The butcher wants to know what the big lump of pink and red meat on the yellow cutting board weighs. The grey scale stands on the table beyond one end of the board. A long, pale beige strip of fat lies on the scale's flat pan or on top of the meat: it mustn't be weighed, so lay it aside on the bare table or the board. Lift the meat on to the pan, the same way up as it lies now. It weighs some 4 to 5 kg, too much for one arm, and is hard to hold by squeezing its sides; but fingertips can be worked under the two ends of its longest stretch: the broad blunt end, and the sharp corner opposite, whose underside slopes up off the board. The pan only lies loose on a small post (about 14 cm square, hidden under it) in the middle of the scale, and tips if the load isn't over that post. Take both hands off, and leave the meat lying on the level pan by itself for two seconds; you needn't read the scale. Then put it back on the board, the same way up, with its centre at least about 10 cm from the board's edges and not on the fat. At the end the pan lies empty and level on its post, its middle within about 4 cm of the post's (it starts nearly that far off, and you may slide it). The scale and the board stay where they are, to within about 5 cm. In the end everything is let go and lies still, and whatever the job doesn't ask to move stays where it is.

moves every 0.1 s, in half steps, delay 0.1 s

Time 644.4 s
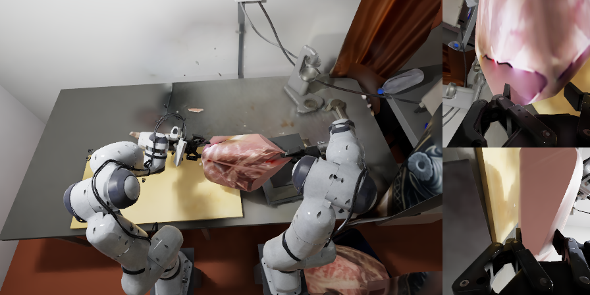C559 R565755384407535504465407502045e571654311 L476762402590543507466579448076e407658306

R545478501501504504490 L566474520496506496490
R537476504501502504490 L556472519496506496490
R535476505503502506490 L556472522497506497490
R557478502503506506490 L580472527497508497490
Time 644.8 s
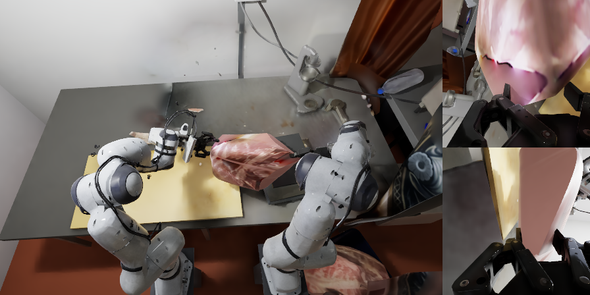C559 R576755384407536507464407503045e573656314 L488762405590543503464579450076e408661311

R545476501503504506490 L567472519497506497490
R535474503501502504490 L557472517496504496490
R534474507501502504490 L556472522496504496490
R555476503501504504490 L580472527497508497490
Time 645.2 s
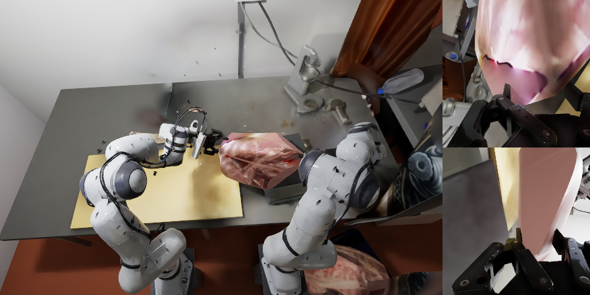C559 R587755383407536511465407504045e577659317 L499762408590543500462579451076e410664317

R544478500503504506490 L569472521497506497490
R537476501503504506490 L559472519497506497490
R535476505501502504490 L557472520496506496490
R555474503501504504490 L578470525496508496490
